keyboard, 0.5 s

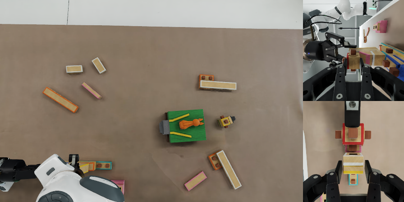R -253 719 -143, -26 97 0, 2 0 100, 44. L -331 720 -144, 100 0 -3, 0 100 0, 31. Camera 864, 2 99 15, 100 -2 0

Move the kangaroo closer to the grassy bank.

R> x44 L> d2 x31
